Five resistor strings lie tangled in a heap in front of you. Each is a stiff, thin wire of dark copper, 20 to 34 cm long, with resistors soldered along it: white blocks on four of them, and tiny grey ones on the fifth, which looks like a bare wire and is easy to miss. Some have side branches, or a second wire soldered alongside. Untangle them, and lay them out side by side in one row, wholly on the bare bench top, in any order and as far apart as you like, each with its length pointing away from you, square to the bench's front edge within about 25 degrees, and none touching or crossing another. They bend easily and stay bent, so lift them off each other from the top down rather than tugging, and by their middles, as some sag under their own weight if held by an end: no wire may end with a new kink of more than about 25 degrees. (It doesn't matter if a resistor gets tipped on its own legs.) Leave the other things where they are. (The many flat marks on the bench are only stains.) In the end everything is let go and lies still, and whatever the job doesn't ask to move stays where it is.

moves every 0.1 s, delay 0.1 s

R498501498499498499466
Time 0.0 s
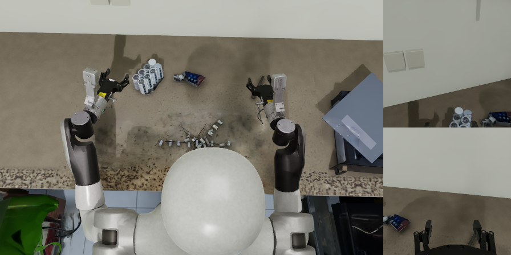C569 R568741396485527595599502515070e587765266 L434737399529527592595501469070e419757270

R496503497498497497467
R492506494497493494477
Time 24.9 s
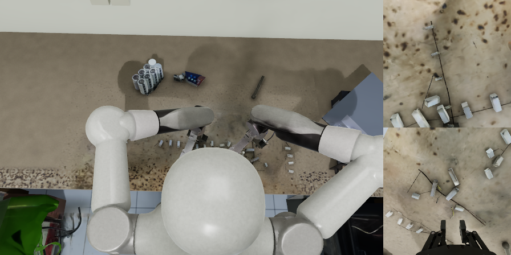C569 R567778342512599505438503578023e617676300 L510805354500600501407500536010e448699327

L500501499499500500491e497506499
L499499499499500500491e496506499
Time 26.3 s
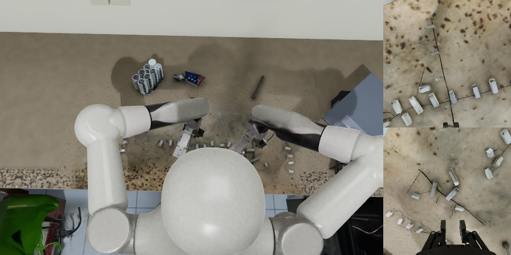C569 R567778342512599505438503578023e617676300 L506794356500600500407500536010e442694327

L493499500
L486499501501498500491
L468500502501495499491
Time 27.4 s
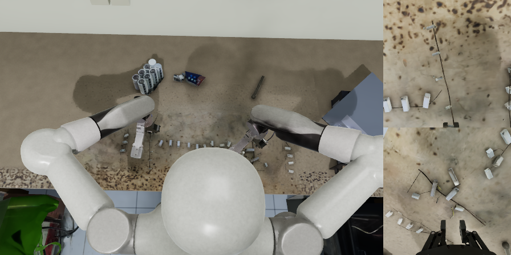C569 R567778342512599505438503578023e617676300 L456798361504600503401504513010e406695310

L474516500500496499491
L489514499
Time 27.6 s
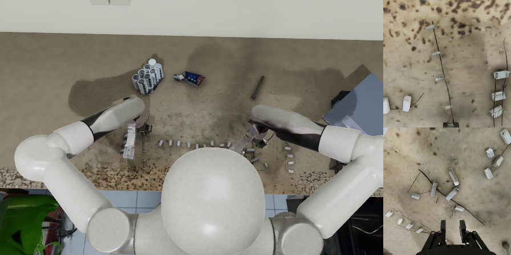C569 R567778342512599505438503578023e617676300 L450800361505600504401505510010e403696307

L496511499
R492501500500496501500 L501507499
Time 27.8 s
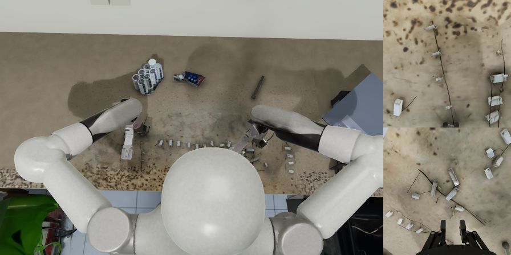C569 R567778342512599505438503578023e617676300 L449803361505600503401505509010e403697307

R484503500500493501500 L502505499
R466507501499485502500 L501502499500500500514
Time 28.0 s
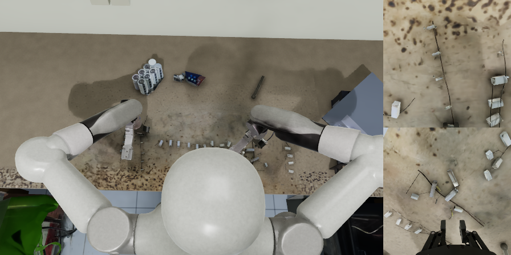C569 R564779342511599506434503575023e615676301 L449803361505600503401505509010e403698307

R452509502498479502500 L501501499500500500512
R439512502497473503500 L501493499500500500510
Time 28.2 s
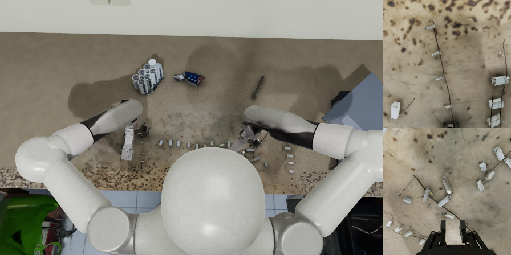C569 R555780343508599506424503565023e610676306 L449804361505600503401505509020e403697307

R430514502497469503500 L501486499
R427516501497468503500 L499470500
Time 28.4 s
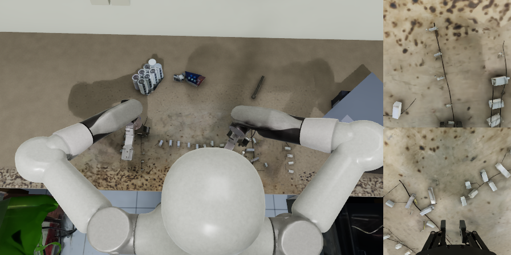C569 R542783344505600505412502547023e601678312 L449801361505600503401504509021e402696307

R426516500496467502500 L499459500
R435514500496471502500 L497453503501500500540
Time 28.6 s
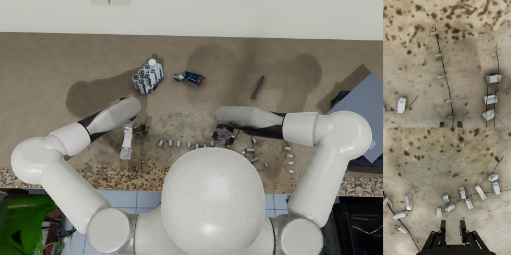C569 R528786345502600503403501525023e591680318 L448794360505600502400504509021e401693305

R441512500497475502500 L494454503501500500540
R459509500498483501500 L491464503501500500537e490491488
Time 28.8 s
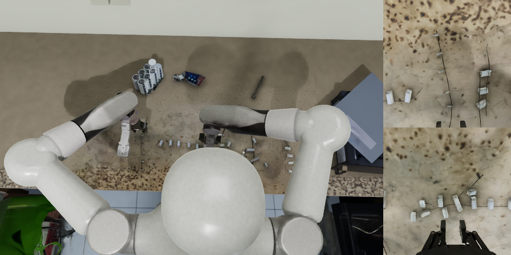C569 R516788346500600502400500508023e581683321 L447785360504600502400504509052e399690303

R472506499498489500500 L490475503501500500518e492495489
R487502500499495500500 L493489501501500499507
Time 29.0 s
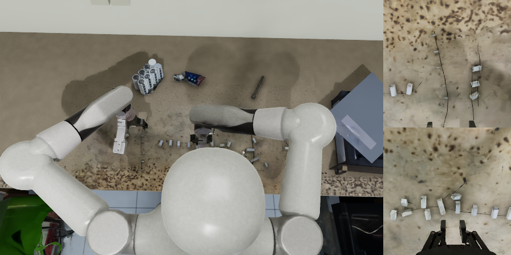C569 R510790346500600500400500499023e576685323 L445779361504600503400504509068e398688301

R494500499 L495496500
R499500499 L498499499
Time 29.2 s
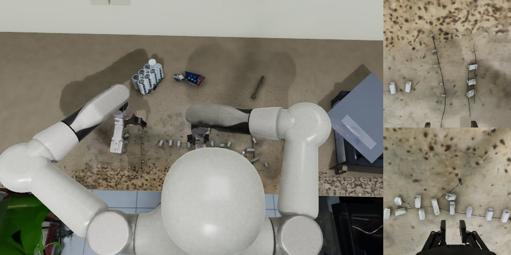C569 R509790346500600500400500498023e574685323 L444779361504600503400504509069e397688300

hold
hold
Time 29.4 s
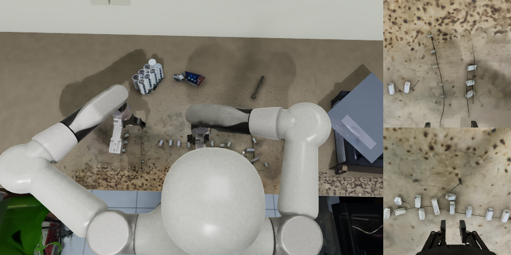C569 R509790346500600500400500498023e574685323 L443778361504600503400504509069e396688299

hold
R499504500
R499507500
R499515499
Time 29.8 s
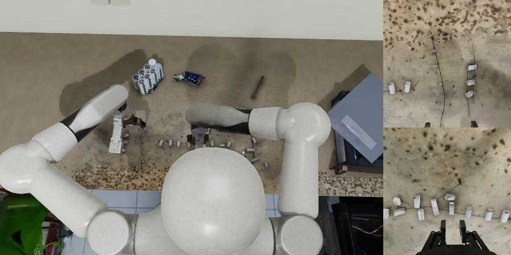C569 R509791346499600500400499498023e574686323 L444778361505600503401504509069e396688299

R501521499
R502525499
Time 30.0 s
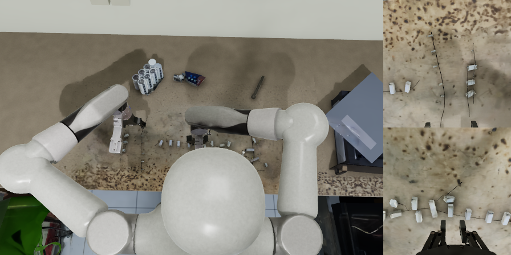C569 R508795346499600500400499498023e573688323 L444778361505600504401504509069e396688299

R501525500
R501521499e500520501
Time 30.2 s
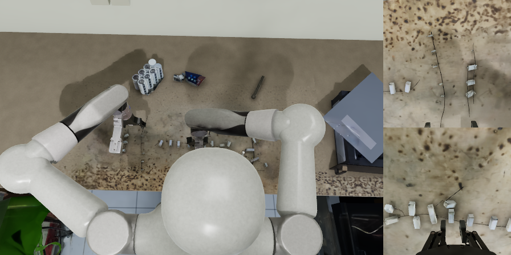C569 R509799346499600500400499498023e572691324 L444778361505600504401504509069e396688299

R501516499e502518501
R500510498
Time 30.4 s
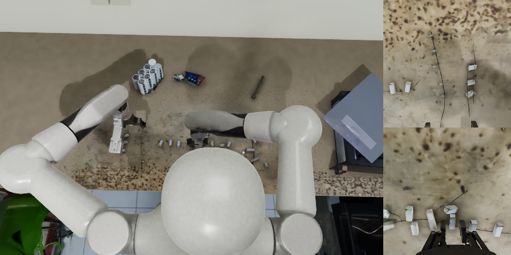C569 R509803345500600500400500497023e572694324 L444778361505600504401504509069e396688299

R501506500
R500503501500501500476
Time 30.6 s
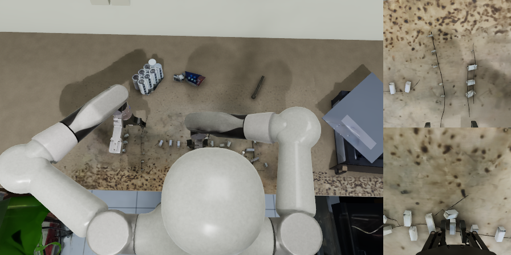C569 R509804345500600500400500498023e572696324 L444778361505600504401504509069e396688299

R501503501500501500476
R501502500500500500486
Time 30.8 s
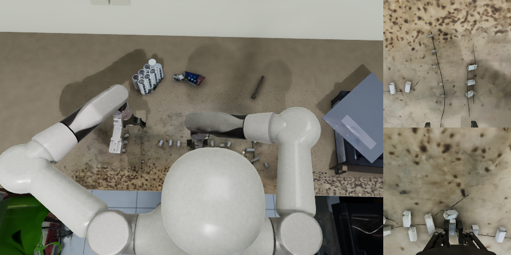C569 R509804346500600500400500498009e572696324 L444778361505600504401504509069e396688299

R501502500500500500491e504507500
R501501500500500500491e504507500
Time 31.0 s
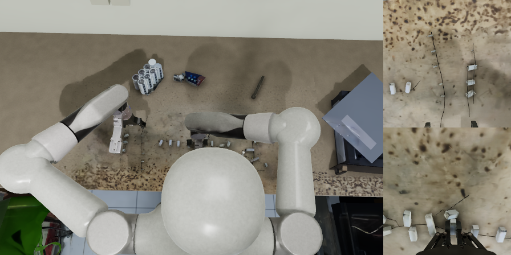C569 R509804346500600501400500498009e573697324 L444778361505600504401504509069e396688299

R501500499499500500491
R501496499
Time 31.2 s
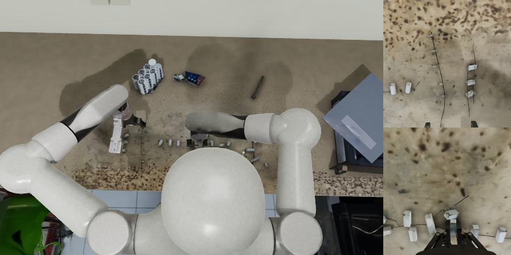C569 R509804346499600500400499498009e573698324 L444778361505600504401504509069e396688299

R501493499
R500488500
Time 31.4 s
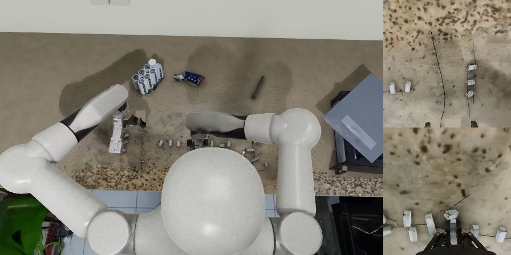C569 R509803345500600499400500498009e574697324 L444778361505600504401504509069e396688299

R500485502
R500485502
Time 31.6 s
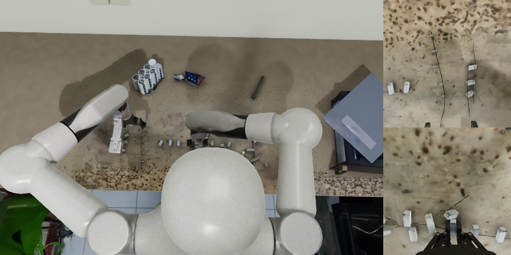C569 R509801345500600499400500498009e574696324 L444778361505600504401504509069e396688299

R501486502
R501489501
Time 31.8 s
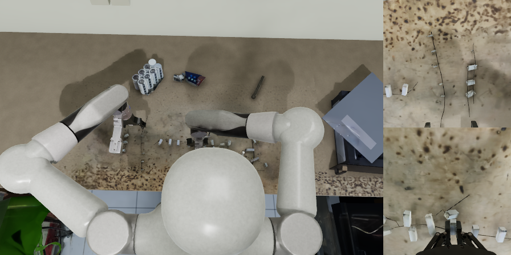C569 R509798345500600499400500498009e575694324 L444778361505600504401504509069e396688299

R500491502
R500495501
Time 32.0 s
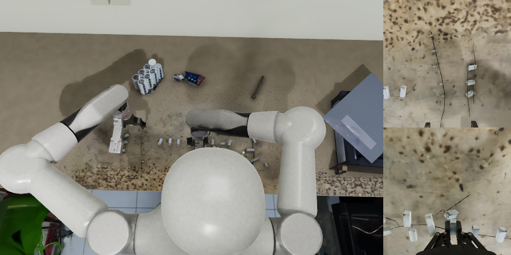C569 R509797345500600500400500498009e575693324 L444778361505600504401504509069e396688299

R500497501
hold
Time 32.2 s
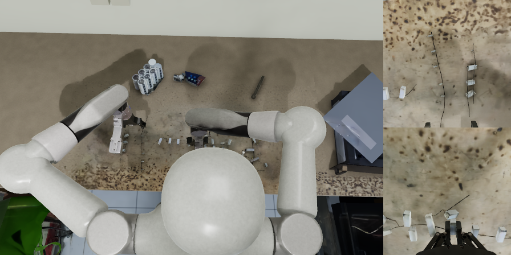C569 R509797345500600500400500498009e575693324 L444778361505600504401504509069e396688299

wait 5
R500500500500503500491
R500500500500506500491
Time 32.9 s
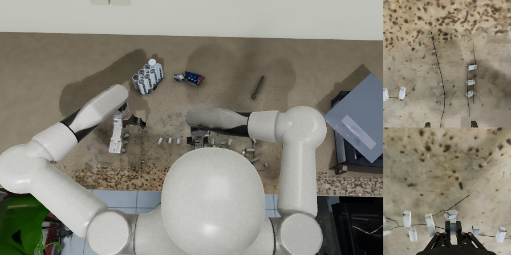C569 R509796345500600500400500499009e575693324 L444778361505600504401504509069e396688299

R500500500501512500491
R500501499501517500491
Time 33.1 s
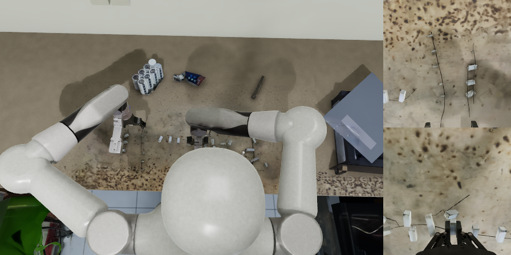C569 R509796346500600501400500508009e576693324 L444778361505600504401504509069e396688299

R500501497500523500491
R500501497500527500491
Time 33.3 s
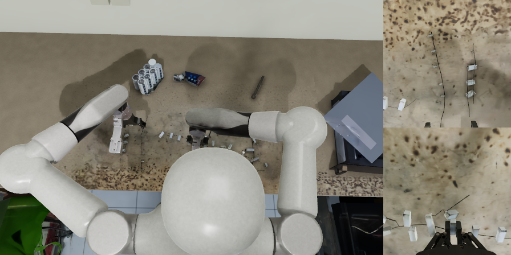C569 R509796346500600501403500524009e576694324 L444778361505600504401504509069e396688299

R500501497500530501491
R500502497500533501491e501502500
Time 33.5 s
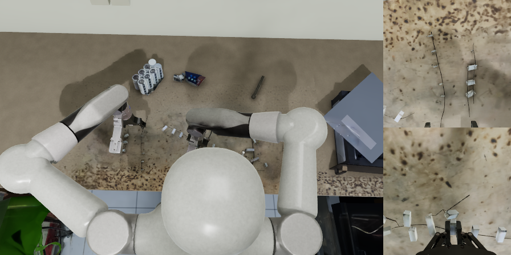C569 R509796345500600501411499545009e577694324 L444778361505600504401504509069e396688299

R500502497500536500491e500504500
R501501499501536499491
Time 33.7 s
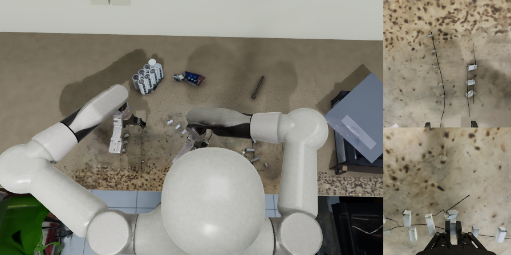C569 R509796345500600502426499567009e577695324 L444778361505600504401504509069e396688299

R498501497501535500491
R499502497500535500491
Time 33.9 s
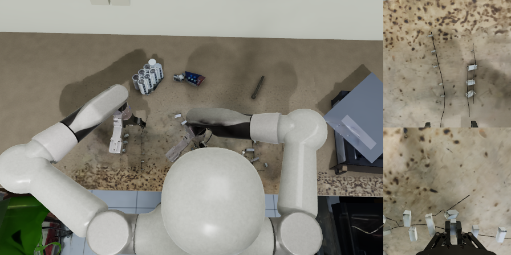C569 R509796345501600503446498584009e578698324 L444778361505600504401504509069e396688299

R499504496500532500491
R499506497500529500491
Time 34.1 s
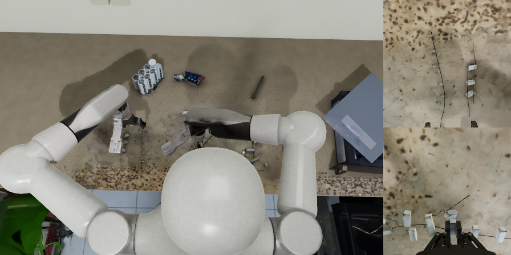C569 R509796345502600503468498595009e578701323 L444778361505600504401504509069e396688299

R499510497500524500491
R499513497499520500491
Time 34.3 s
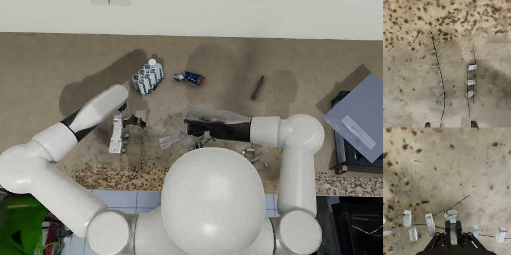C569 R509797345502600503485497599009e579706323 L444778361505600504401504509069e396688299

R500515496499514500491
R500514499500509500491
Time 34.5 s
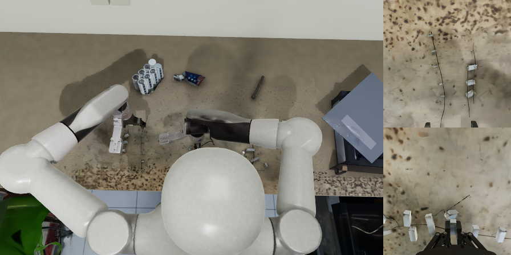C569 R508800343502600501497499600009e578708323 L444778361505600504401504509069e396688299

R502511501501503499491
R502508501
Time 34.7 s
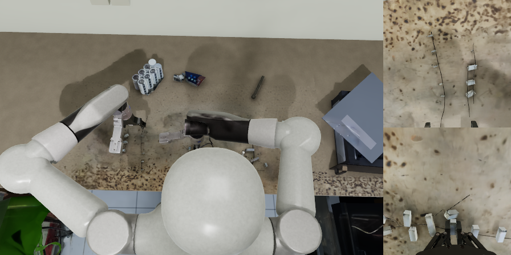C569 R509802344502600502500498600009e578708323 L444778361505600504401504509069e396688299

R501506499e494493502
R501505499e494490502
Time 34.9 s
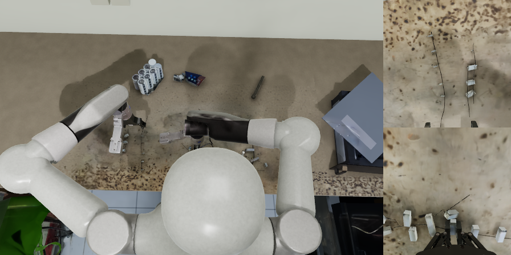C569 R508803343502600501500499600009e577707323 L444778361505600504401504509069e396688299

R502501503501500499515
R501501502500500499515
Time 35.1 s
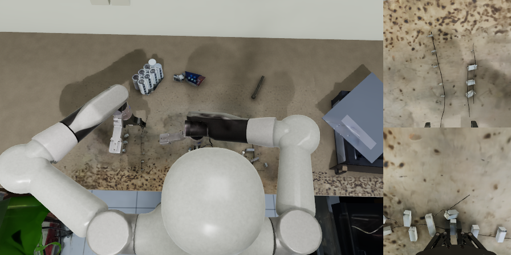C569 R509803343502600502500498600010e576705323 L444778361505600504401504509069e396688299

R501501501500500499512
hold
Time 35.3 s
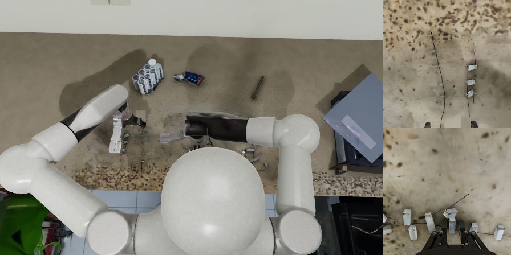C569 R508803343502600502500498600022e576705323 L444778361505600504401504509069e396688299

hold
hold
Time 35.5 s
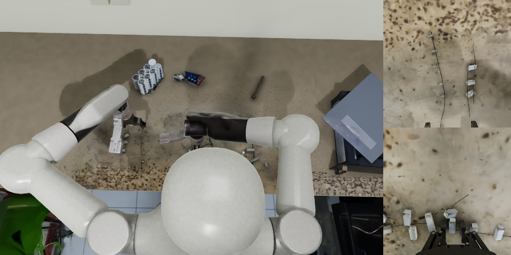C569 R509804343503600502500498600022e576705323 L444778361505600504401504509069e396688299

R500493500
R500485500
R499470499
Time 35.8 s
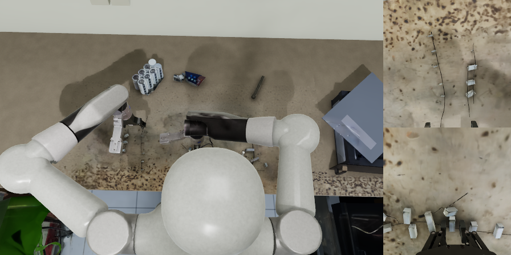C569 R509801343503600502500498600022e576703324 L444778361505600504401504509069e396688299

R498459500
R498454503501500501540e501456499
